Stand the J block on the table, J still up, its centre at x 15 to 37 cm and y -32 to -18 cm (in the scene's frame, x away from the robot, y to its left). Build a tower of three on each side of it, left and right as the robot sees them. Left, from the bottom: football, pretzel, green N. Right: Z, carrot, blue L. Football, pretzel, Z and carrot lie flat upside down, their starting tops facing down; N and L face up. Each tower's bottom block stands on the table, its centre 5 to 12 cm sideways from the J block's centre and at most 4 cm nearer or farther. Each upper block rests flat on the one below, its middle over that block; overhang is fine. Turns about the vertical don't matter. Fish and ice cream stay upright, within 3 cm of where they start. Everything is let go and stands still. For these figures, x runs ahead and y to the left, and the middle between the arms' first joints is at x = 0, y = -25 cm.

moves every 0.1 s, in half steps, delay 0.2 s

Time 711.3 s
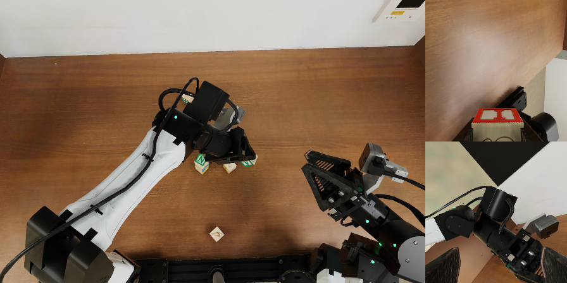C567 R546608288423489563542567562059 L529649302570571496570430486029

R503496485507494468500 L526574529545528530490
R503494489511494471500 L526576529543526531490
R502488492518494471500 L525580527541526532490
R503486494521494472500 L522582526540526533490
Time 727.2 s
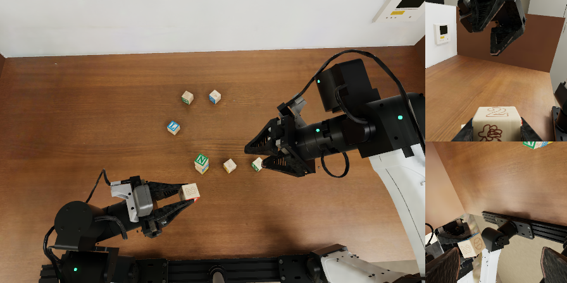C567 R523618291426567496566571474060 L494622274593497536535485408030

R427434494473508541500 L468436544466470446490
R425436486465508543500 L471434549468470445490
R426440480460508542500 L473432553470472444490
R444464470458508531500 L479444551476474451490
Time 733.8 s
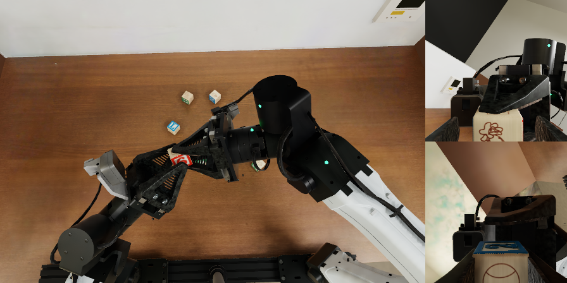C567 R486603287405528490529583452030 L490600286569460560533443425059

hold
R513500502 L477500488
R523498508 L454502476
R538498513 L438508464
R548496519 L441522458494510501500
R538490510 L468542472484516500500
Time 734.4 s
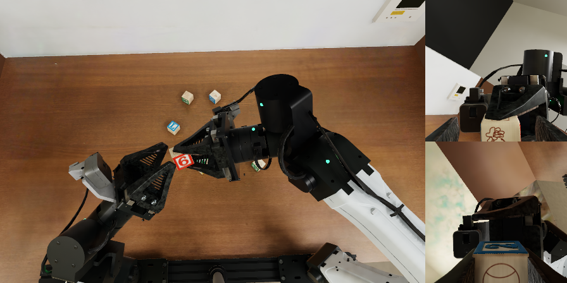C567 R488604287405528490529582450030 L483597284565457562537447424059

R540494509516492495490 L482572501468516509500
R548504511523488487490 L479590524462512515500
R546506520530488487490 L474590531463506517500
R540522525536484486490 L481600543460504519500
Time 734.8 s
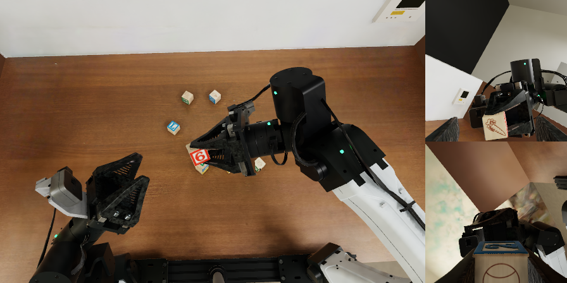C567 R495605289406532489533578448030 L475598280566458562541451423059

R539536524539484484490 L490602547465502523500
R535536524538484485490 L494588542477498525500
R537542525540484481490 L495570544490494536500
R541550527540484477490 L495558547499494542500
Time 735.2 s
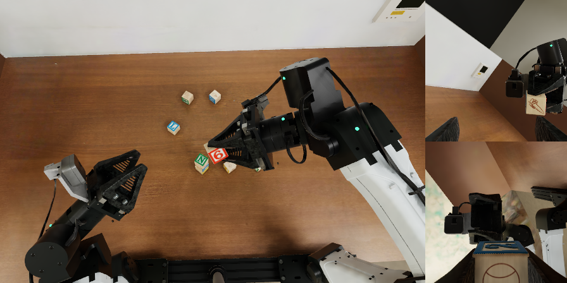C567 R504610292411544487545579459030 L471615289569482570546436439059

R536548526536486479490 L496538541508496542500
R539554528537486476490 L498540545507496544500
R543562526538486474490 L498548552501494546500
R539554524532490475490 L495538547505494541500
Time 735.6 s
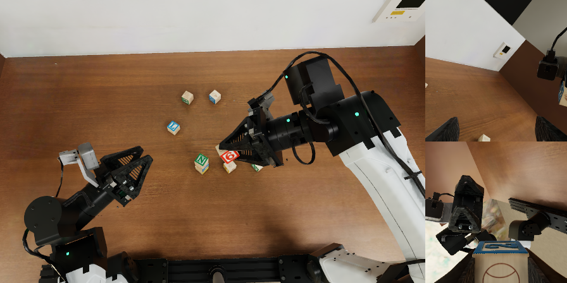C567 R509617294417554488556579473030 L470625296569500572556437446059

R542566520530488471490 L491542552504494544500
R549582518527488466490 L493552555496494546500
R542576513518492471490 L495538544500496539500
R546580512519490468490 L492544551499498542500
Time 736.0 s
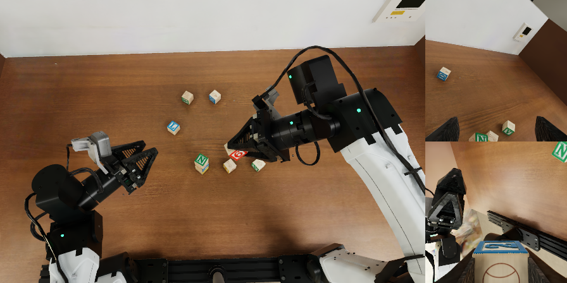C567 R513622297423563494564576489030 L469633303567515573566443451059

R549584513524490465490 L493552555494498545500
R544570512521492472490 L495542544496500537500
R547572510521490469490 L494548545495500540500
R553574511528488468490 L496554549490502543500
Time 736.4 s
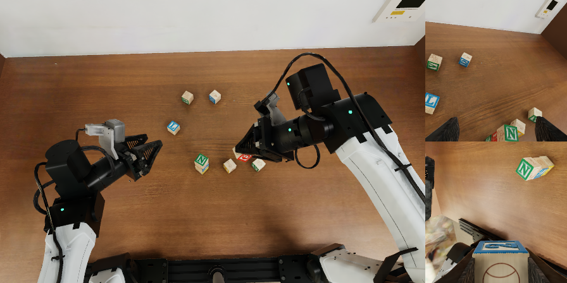C567 R519633299432574497574568500030 L469642310563532571576453454059

R544560505521492472490 L498544540492502535500
R549564504521492469490 L494548542490504538500
R551570508528490468490 L495554547487506542500
R545560502521492472490 L498542540491506533500
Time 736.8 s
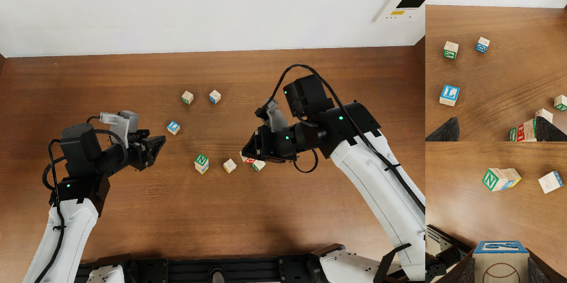C567 R524643302443582504582556512030 L468650317556549567583464456059

R548566500520492467490 L497550539489506537500
R550570506527490466490 L499556542485508539500
R544558500518492471490 L500546537488508532500
R547566498518492467490 L498554536488508535500
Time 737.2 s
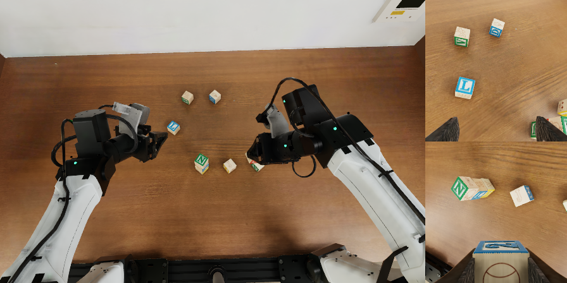C567 R529653305453587514587544522030 L468658323549563560586475455059

R548572503524490465490 L498558540485512539500
R541560495517492469490 L501546534488510532500
R541560490516490468490 L498550529487510530500
R536556498520490470490 L499546526487512530500
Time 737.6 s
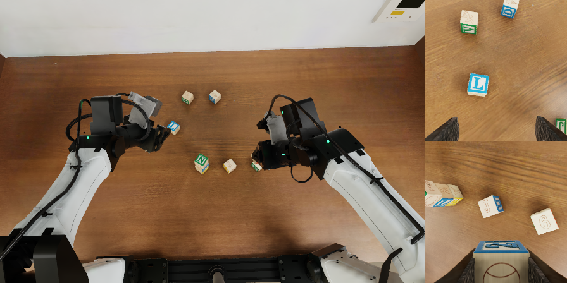C567 R534663306464591521591529529030 L468666329541575551587485453059

R538560494518490471490 L502548531487512530500
R533546490511494475490 L502540520490510522500
R528538488510494478490 L502534515492508518500
R521534492511494480490 L503530512492508518500
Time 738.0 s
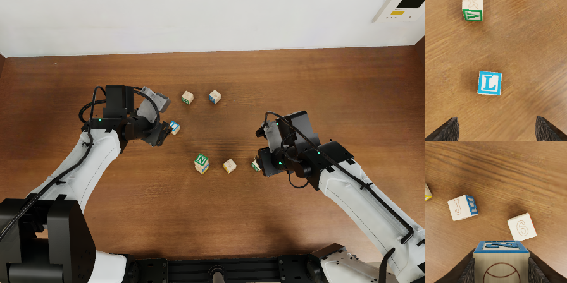C567 R537669307471592528592518535030 L468671333535582545586491450059

R522536490510496481490 L506532510491508517500
R522534490505496481490 L507534508490508515500
R522530490504498484490 L506530506492508514500
R520530491504498484490 L506528506494506513500
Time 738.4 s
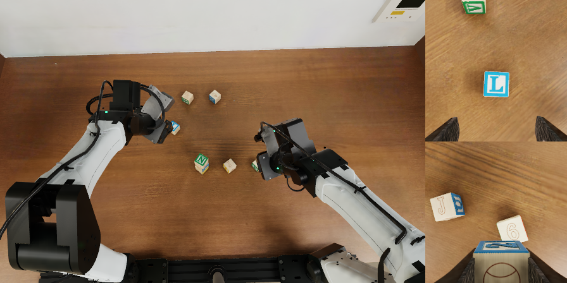C567 R538674308476591533592510539030 L467675335530586541585496447059

R520532486504498484490 L507526505493506511500
R520534486504498484490 L507528505491506512500
R518528487501498486490 L506524503492506509500
R518522487500498488490 L507520500495504507500
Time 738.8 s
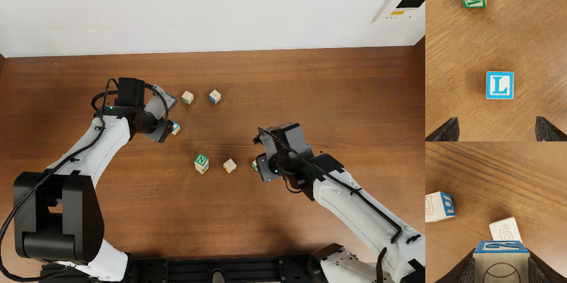C567 R539676308479591536591505540030 L467677336527589538584498445059

R515518487498498489490 L507516500496504505500
R515518487497500490490 L509514499
R513516486498500492490 L509514499
R513516486498500492490 L508514498
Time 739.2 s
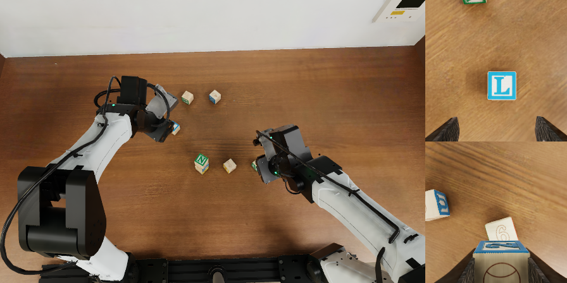C567 R540677308481591538591503541030 L467678336525590536583499444059

R511514487498500492490 L507512496
R508506493 L503506498
R503502498
hold
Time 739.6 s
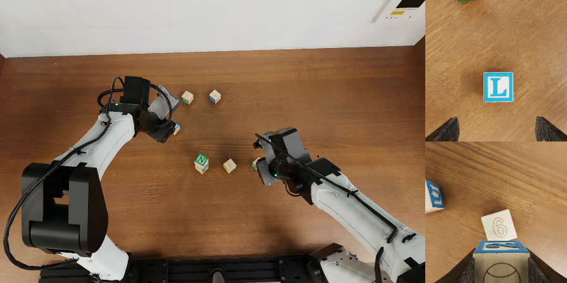C567 R541679307483592537591500541030 L468680336525591535582499443059

hold
hold
hold
R491506517 L506514506502500499500
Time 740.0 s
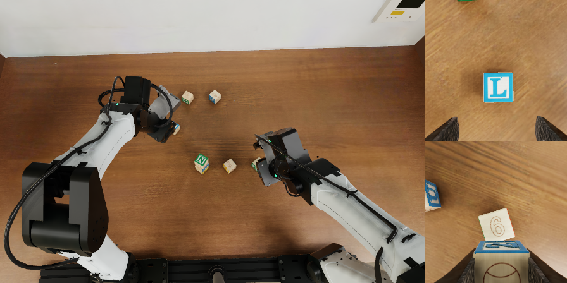C567 R541679307484592537591499541030 L468680336524591534582499443059

R481514534498498501490 L512526514
R479522535 L516540516
R481516534 L514546513
R482506529505498504490 L511540512
R484504525505498504490 L508534509
